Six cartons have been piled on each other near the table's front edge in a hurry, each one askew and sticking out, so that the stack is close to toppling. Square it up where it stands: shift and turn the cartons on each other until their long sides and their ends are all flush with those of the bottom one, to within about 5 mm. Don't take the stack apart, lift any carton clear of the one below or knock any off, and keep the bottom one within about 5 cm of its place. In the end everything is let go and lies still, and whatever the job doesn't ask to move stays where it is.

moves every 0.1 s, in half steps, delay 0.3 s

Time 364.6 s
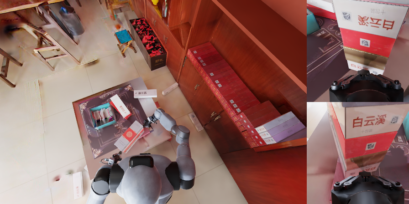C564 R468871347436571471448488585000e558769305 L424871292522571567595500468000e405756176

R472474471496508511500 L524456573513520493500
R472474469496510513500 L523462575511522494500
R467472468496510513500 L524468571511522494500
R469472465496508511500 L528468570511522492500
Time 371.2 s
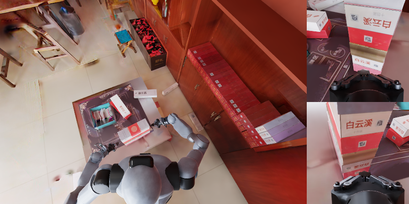C564 R492865353429571498485488598000e588769288 L419866312547571553575500434000e383759198

R461496475499496504500 L536494519506502497500
R456486472498492509500e486514490 L536484516505502495500
R454482470498492509500e486514490 L538478515505504493500
R450472471498492511500 L540474517507504493500
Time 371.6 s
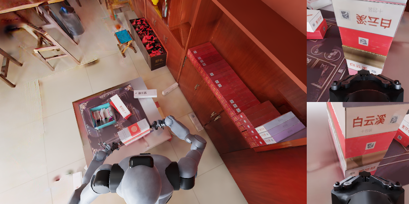C564 R487870349430571498485488598000e585771288 L426870315547570553575500434000e386765201

R446466472498490511500 L542470518507504493500
R441460471498490513500 L545466520509504492500
R438460473500490512500 L545466520508504490500
R438464473500488512500 L545466520508502490500
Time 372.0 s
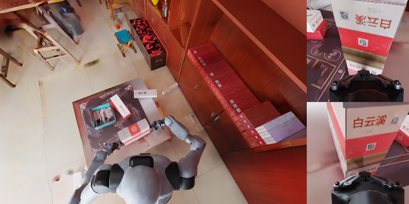C564 R487870349429571497484488598000e584772287 L426871315546571553576500434000e387765201

R438466475500486512500 L544466518508500490500
R438474473498488513500 L544468518508500490500
R439482471498490513500 L543468520508502490500
R445486466498490511500 L543470520508504490500
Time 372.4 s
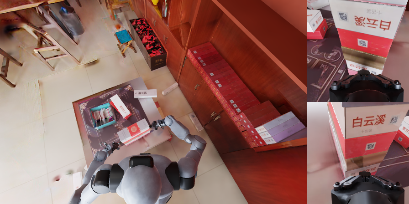C564 R486869349429571497483488598000e584772287 L426870315546571554576500435000e387765200

R446488464498490509500 L542472516506504491500
R448488463498492509500 L541476514506504491500
R447484465498492511500 L542476516506504491500
R445480466498492511500 L542474516506504491500
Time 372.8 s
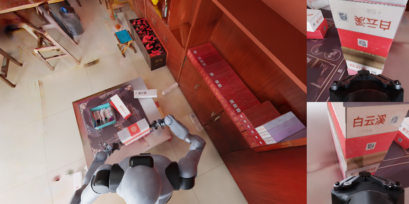C564 R486869350429571496482488598000e583772288 L426870315545571554577500436000e388765199

R445480466498492511500 L542474516506504491500
R445480468496492511500 L542474516506504491500
R445480468496490511500 L540474517506504491500
R445480466498490511500 L542474516506504491500
R445480466498492511500 L542474516507504493500
R445480468498492511500 L542474516507504493500
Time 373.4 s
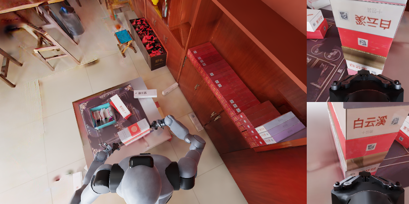C564 R486870349430571496482488598000e583772288 L426870315545571554577500436000e388765199

R445478468498492511500 L542474516506504491500
R445478466498492511500 L540474517506504491500
R445478466498492511500 L542474516506504491500
R441470471498490511500 L540474515506504491500
R438460473498490513500 L540474515506502491500
R438460473500490512500 L540474515506502491500
R438462473500492512500 L540476517507504493500
R439470471498492513500 L540474517507504493500
R439478471498490513500 L540474517507504493500
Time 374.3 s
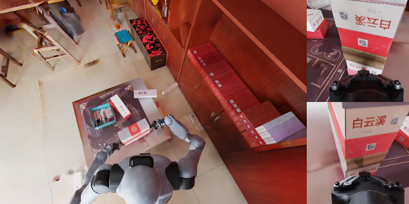C564 R486870349430571495482488598000e583772288 L426870314545571554577500436000e388765199

R443484468498490513500 L540474517506504491500
R447488465498492511500 L540474517506504491500
R472494481499496504500 L518486507503502495500
R495502497498500500500 L494498499502500498500
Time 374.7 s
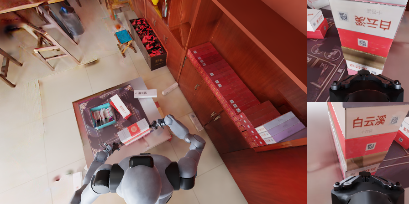C564 R486870350429571496482488598000e583772288 L426871314545571554577500436000e388765199

R507506507500500498500 L483504495500500500500
R521490514500500500518 L469488488498500500518
R534472520500500500518 L458474482498500502518
R546452528502500498540 L453452478500500502540
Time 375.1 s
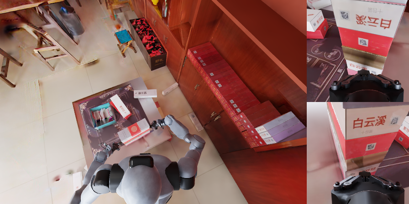C564 R486870350429571496482488598000e583772288 L426870314546570555577500436000e387764199

R543438531502500500535 L455440476502500500536
R534434526502500502540e531482494 L459438479500500502540
R530440521502500500540e527486491 L466442482500500502540
R519454513500500500538 L478454490500502500539
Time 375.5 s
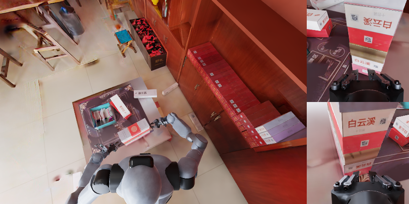C564 R493864353430571495482489598033e587769289 L418864310546570554577499436031e384758196

R514466510500500500523 L482466491500502502525
R507482507502500500509 L489482498500500502512
R503492504 L496494499
hold
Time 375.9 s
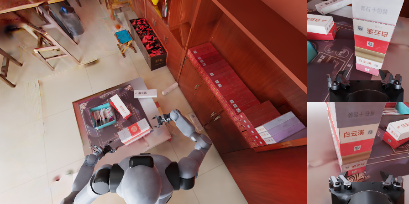C564 R498854356430571495482489598084e592766288 L413854307546570554577499436082e380749191

hold
hold
hold
hold
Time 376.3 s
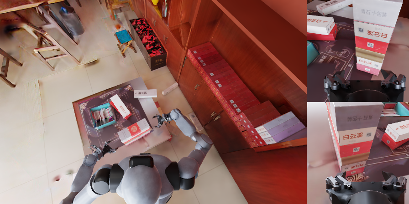C564 R499852357430571495482488598089e593765288 L412852306545571554577499436089e379748191

hold
hold
hold
hold
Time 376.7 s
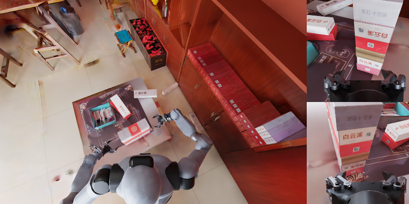C564 R499852357430571496482488598089e593765288 L412852307545571554577500436089e379748191

hold
hold
hold
hold
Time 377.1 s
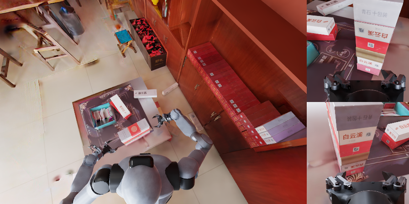C564 R499852357430571496482488598089e593765288 L412852307545571554577500436089e379748191

hold
hold
hold
hold
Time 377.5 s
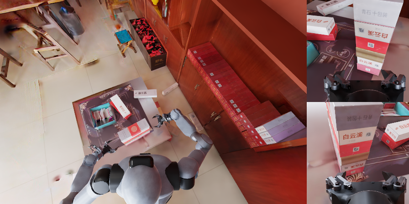C564 R499852357430571496482488598089e593765288 L412852307545571554577500436089e379748191

done
